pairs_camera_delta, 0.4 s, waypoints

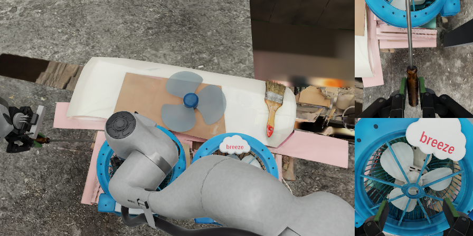R -114 140 1114, 3 37 93, 94 -32 10, 85. L -396 62 1038, 30 41 86, -12 91 -40, 19. Camera 1261, 0 -40 -92

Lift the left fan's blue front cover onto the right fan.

R: position x=-3 y=+15 z=+36 rotation rx=+0.0 ry=-0.6 rz=+0.1 | L: position x=-1 y=-1 z=+1 rotation rx=+0.2 ry=-0.1 rz=-0.1 grip=-19
